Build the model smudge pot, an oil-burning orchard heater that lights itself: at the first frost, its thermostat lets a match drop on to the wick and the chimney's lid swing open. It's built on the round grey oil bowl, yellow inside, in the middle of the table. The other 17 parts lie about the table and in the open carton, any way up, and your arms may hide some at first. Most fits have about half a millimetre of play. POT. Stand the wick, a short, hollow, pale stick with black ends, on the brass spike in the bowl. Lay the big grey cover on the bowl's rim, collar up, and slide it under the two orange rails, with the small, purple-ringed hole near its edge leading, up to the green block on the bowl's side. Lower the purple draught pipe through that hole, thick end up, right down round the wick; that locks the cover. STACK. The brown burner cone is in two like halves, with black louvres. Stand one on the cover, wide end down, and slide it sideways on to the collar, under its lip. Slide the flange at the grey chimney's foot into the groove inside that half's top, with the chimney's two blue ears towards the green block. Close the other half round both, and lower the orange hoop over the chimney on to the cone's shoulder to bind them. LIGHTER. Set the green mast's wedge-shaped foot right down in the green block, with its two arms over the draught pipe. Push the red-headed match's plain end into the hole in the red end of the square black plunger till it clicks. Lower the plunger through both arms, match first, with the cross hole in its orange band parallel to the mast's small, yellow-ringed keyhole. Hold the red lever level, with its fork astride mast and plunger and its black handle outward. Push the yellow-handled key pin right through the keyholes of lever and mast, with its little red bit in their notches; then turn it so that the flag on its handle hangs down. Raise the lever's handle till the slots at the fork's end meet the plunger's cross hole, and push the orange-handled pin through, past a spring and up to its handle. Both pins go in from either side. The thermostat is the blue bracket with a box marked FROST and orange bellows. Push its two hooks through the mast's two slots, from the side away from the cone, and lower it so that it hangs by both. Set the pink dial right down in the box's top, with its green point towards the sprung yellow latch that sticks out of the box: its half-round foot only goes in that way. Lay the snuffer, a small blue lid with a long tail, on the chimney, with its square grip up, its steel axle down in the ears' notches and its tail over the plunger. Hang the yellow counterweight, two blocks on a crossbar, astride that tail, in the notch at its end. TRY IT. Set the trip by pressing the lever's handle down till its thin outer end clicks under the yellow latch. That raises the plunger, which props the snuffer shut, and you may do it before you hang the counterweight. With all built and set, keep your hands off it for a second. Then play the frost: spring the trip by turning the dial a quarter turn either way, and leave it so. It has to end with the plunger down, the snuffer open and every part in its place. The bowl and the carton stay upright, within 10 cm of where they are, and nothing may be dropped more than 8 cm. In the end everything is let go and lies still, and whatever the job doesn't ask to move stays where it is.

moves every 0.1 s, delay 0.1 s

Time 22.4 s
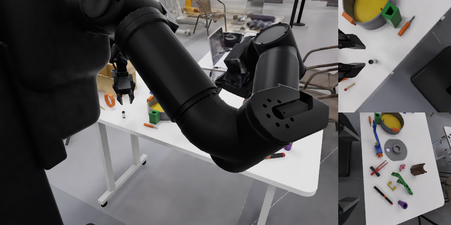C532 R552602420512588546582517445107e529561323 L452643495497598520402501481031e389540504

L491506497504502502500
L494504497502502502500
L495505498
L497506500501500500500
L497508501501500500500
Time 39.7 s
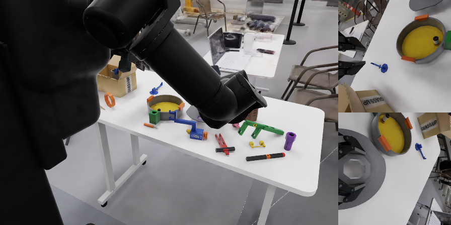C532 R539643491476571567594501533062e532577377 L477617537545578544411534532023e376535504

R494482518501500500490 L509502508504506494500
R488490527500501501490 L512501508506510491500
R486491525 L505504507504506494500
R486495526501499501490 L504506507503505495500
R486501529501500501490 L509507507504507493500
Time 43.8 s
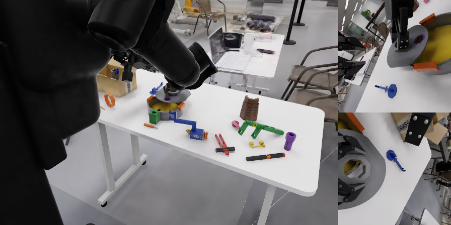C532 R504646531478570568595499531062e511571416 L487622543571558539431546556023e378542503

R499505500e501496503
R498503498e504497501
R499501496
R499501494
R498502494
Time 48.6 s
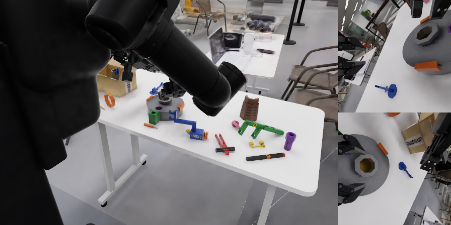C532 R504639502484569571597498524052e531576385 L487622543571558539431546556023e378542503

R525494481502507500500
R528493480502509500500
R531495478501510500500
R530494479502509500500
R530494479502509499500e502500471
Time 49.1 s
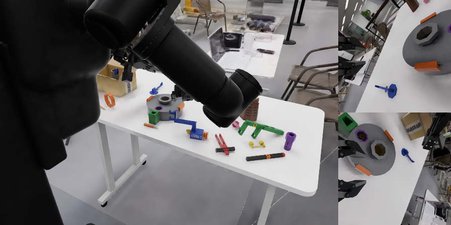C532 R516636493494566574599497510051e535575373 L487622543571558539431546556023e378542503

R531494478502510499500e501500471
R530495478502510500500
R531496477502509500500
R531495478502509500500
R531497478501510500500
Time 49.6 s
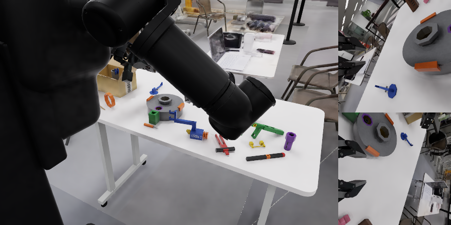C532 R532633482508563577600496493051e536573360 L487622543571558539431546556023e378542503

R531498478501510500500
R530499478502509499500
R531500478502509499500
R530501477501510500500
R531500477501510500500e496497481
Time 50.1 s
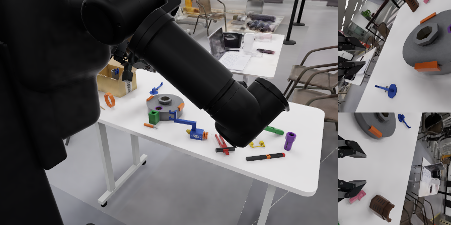C532 R548632471522561576597495476051e537569349 L487622543571558539431546556023e378542503

R531500478502509499500e496497481
R531501478502509499500
R532502476501510500500
R532501477502510500500
R533501477502510499500
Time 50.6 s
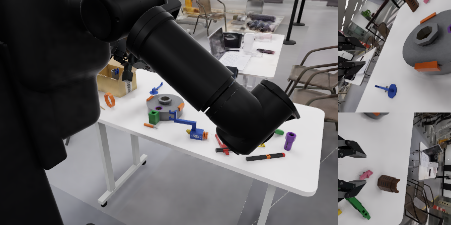C532 R565631460537557574591496458051e536566341 L487622543571558539431546556023e378542503

R532503476501510499500
R532502477501510500500
R532501477501510500500
R532500477502510499500
R532502477502510499500e494501491
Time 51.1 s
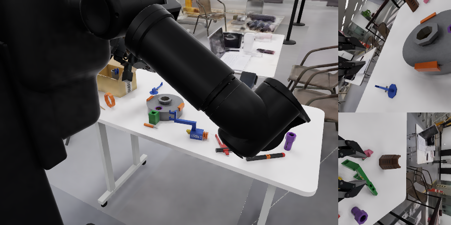C532 R579631450548554569583497444051e536564337 L487622543571558539431546556023e378542503

R532504477501510500500e494503493
R531503478502510500500
R530505479502509500500
R530509478502509500500
R528509480502509500500
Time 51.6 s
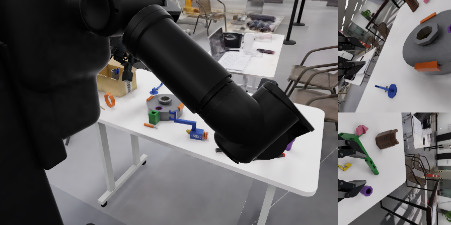C532 R594633439560551562573498431051e534565334 L487622543571558539431546556023e378542503

R517506488501506500500
R514506493501504500500
R516506494501504500500
R517506495501504500500
R514503497502504500500
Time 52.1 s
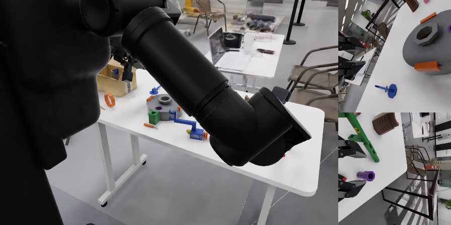C532 R603637433565551557567498425051e533567335 L487622543571558539431546556023e378542503

R511502498501503500500
R508502499
R507502501501501500500
R506504502
R506504503
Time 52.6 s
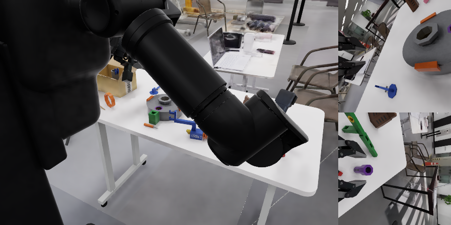C532 R607639433567550555564499423051e532569337 L487622543571558539431546556023e378542503

R507503503500501500500
R505502502
R502501502
hold
hold
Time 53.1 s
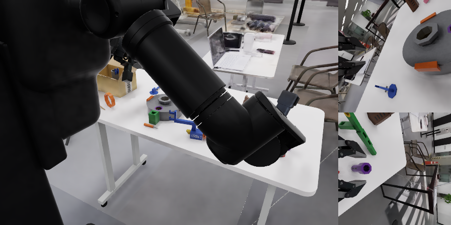C532 R609639433567550555563499423051e532571340 L487622543571558539431546556023e378542503

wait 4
R503504504
R506508507501499500500
R511510510
R515510512
R514507512
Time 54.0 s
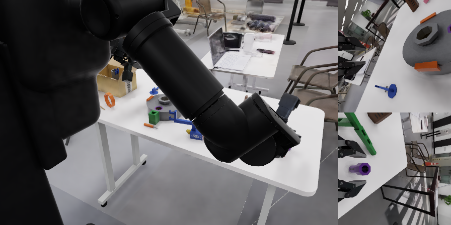C532 R613644437566550556564500424051e532574345 L487622543571558539431546556023e378542503

R511506510
R508504507
R505503506
R504501504
R502501502
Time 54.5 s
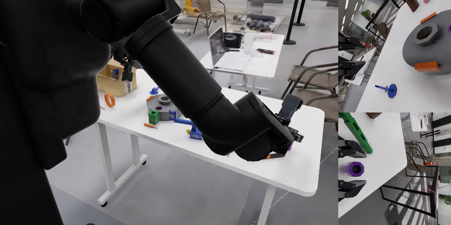C532 R616646440567549556564500423051e532576351 L487622543571558539431546556023e378542503

R501500500500500499460
R500500500500500500460
R500500500500500500461
R500500500500500500469
R500500500500500500469
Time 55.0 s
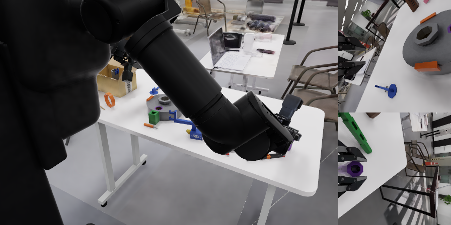C532 R616646440567549556564500423032e532576352 L487622543571558539431546556023e378542503

R500500500500500500469
R500497500
R500493500
R501485499
R502478499
R502484499
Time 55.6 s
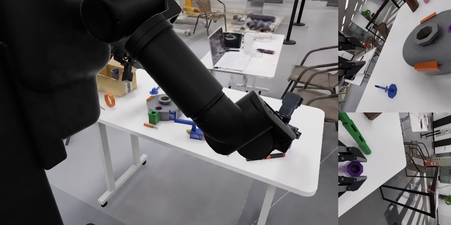C532 R616642440567550556564500423032e533575350 L487622543571558539431546556023e378543503

R502493500
hold
R501498499
R501498499
R501498500
R501499500
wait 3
R494491503 L495503493501497498500
R488482506500498500490 L490506486501495496500
R481476509500496500490 L485511476500493496500
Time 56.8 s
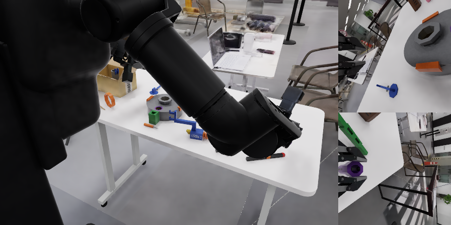C532 R614637442566549556565500424032e534572346 L486622541571555543431547555023e376544502

R479474509500496500490 L482512475501492496500
R477474510500495500490 L482513472501493496500
R477474509500495500490 L481514473501492496500
R476474509499495500490 L481513473501491495500
R477476510499496500490 L482514473500492495500
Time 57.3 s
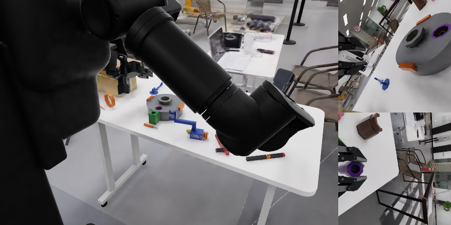C532 R603623446562549561570500429032e537566340 L477626531568547556427551545023e371552498

R474480512500495500490 L485513477500494497500
R470485514500493500490 L489510481500496498500e495517490
R472490512500494500490 L492507485500497498500e496514492
R470495512500494500490e497503498 L494505492499497498500
R466500514499493501490 L499502496
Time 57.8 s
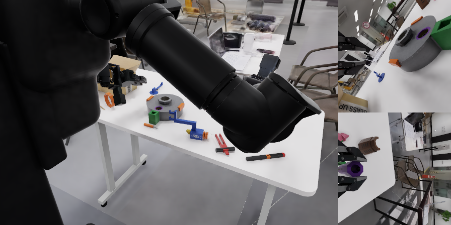C532 R589615454555549567578499437032e538563338 L471630523565543562426555540023e369559494

R465501515500493501490 L501500498
R466500516500493500490
R465501516500493501490
R465500517500492501490
R465500517500492500490
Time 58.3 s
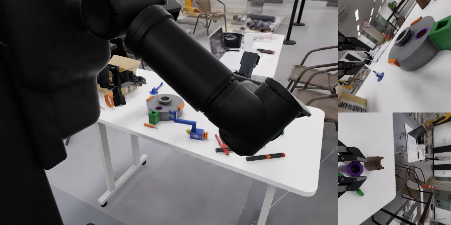C532 R574615460547550573584499446032e536565339 L471630523566543562426555540023e369559494

R464500517500492500490
R464501516500493501490
R465500517500493500490e493513508
R464500517500493500490e492514509
R464499517501493501490
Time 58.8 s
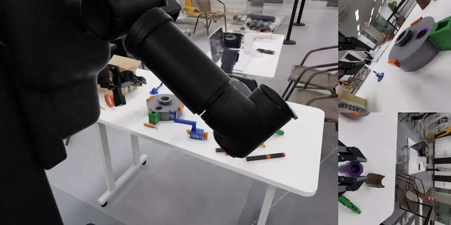C532 R557616468538550578590499457032e535569342 L471630523566543562426555540023e369559494

R465499517501492501490
R464500517500492501490
R464499517500493500490
R464499517500493500490
R464499517500492501490
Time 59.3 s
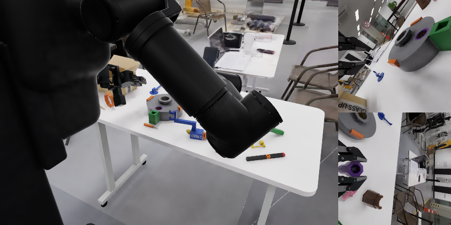C532 R540616476528551582595499468032e533574348 L471630523566543562426555540023e369559494

R465499517501492500490
R464498517501492500490
R462500517500492501490
R464498517500493501490e489513517
R464499517500493500490e488514517
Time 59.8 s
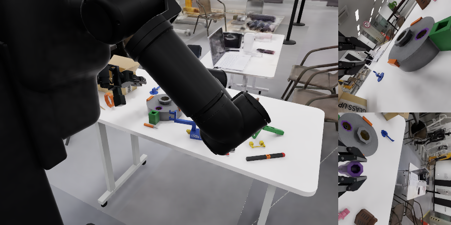C532 R523616484517551584598499481032e530579355 L471630523566543562426555540023e369559494

R463500517501493501490
R464500517501493501490
R466505516500495500490
R466508516500496500490
R466510515500497501490
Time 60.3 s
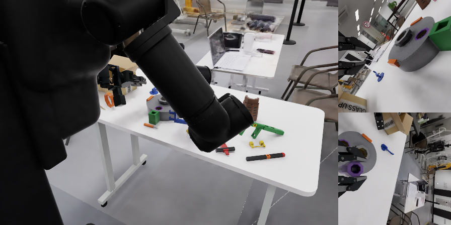C532 R507617492509550586600500490032e524584364 L471630523566543562426555540023e369559494

R468513514
R469514514
R471514512
R481508508
R487510505
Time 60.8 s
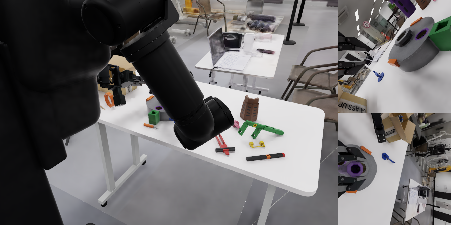C532 R494624498508550586600500491032e517589371 L471630523566543562426555540023e369559494

R490512505
R489514504
R490511503
R492509502
R493506501
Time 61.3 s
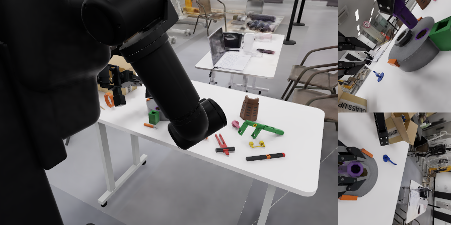C532 R491628500508550586600500491032e514590373 L471630523566543562426555540023e369559494

R495506500
R496507500
R496509500
R496509500
R496507500
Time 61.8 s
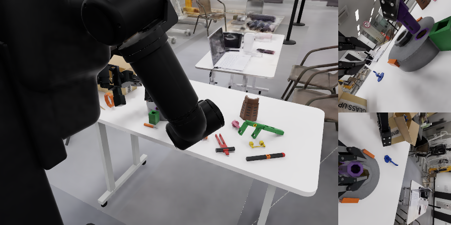C532 R490632500508550586600500491032e513591373 L471630523566543562426555540023e369559494

R497504500
R497501500
R497500500
R497500500
R498500500
hold
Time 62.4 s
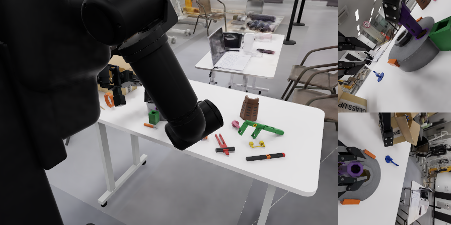C532 R489632500507550586600500491032e513591373 L471630523566543562426555540023e369559494

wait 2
R499501498
R498501496502500499490
R498501496
R500502497
R502500499
R502500500
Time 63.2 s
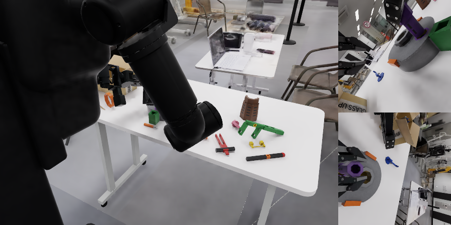C532 R489632499508549587600499491032e512591372 L471630523566543562426555540023e369559494

R502500500
R502500500
R502500500
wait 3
R501500500
R502500500
R501502500
R501504500
R500505500
R498506499
R497507499
R497508499
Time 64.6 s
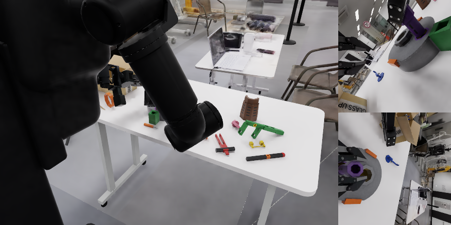C532 R490634500508548588600499491032e512591372 L471630523566543562426555539023e369559494

R497513498
R497517497
R497522496497499500490
R496525494496499500490
R496527491495499500490
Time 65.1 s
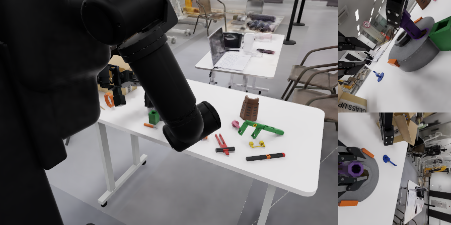C532 R490634502508544589600500491032e511592373 L471630523566543562426555539023e369559494

R496530489494499500490
R500500500500500500490
R500500500
R500497499
R499498499
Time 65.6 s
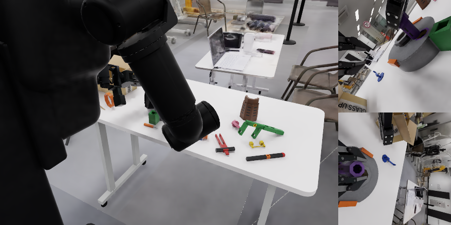C532 R490634502509544589600499490032e511592373 L471630523566543562426555539023e369559494

R499498499
hold
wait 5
R500498500
R500496500
R500497500
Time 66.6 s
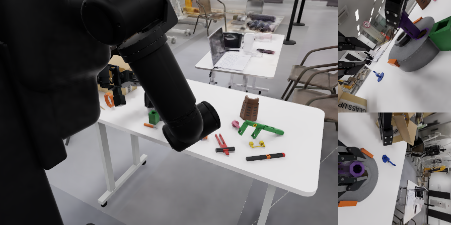C532 R490633502509544589600500491032e511592373 L471630523566543562426555539023e369559494

hold
hold
hold
R499500498
R498500495501500500490
R497501493502500499490
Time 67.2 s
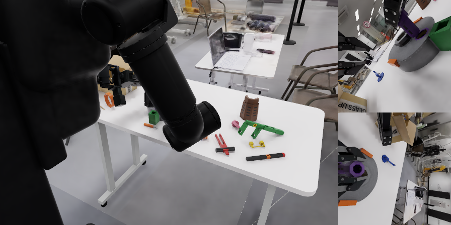C532 R490632501509543590600500490032e511592372 L471630523566543562426555539023e369559494

R497502492
R496502492502499500490
R498500496
R498502498
hold
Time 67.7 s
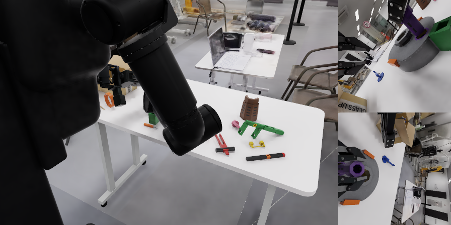C532 R489633499509541591600499491032e511592369 L471630523566543562426555539023e369559494

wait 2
R498501500
R498503500
R499505500
R499505500
R499505500
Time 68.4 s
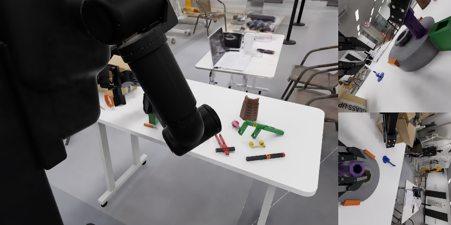C532 R489634499509541591600499491032e511592369 L471630523566543562426555539023e369559494

R498505500
R499507500
R499509500
R499511500
R499513500
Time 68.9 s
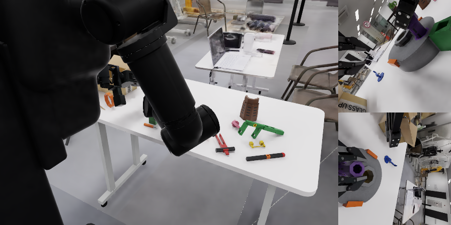C532 R489638499508541591600499491032e510592369 L471630523566543562426555539023e369559494

R499512500
R499511500
R499509500
R499505500
R499505500
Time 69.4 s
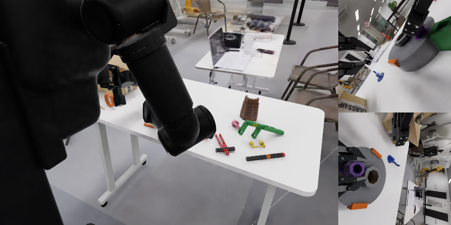C532 R489643498508541591600499491032e508593370 L471630523566543562426555539023e369559494

R499506500
R499506500
R499504500
R499504500
R499503500
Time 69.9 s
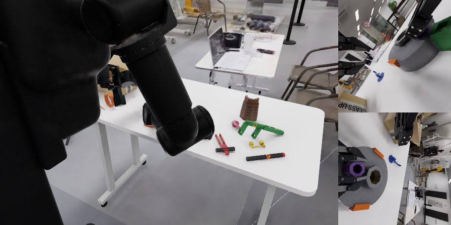C532 R489645498508541591600499491032e507593371 L471630523566543562426555539023e369559494

hold
hold
hold
R500501500500500499514
R500500500500500499509
R500500500500500500507
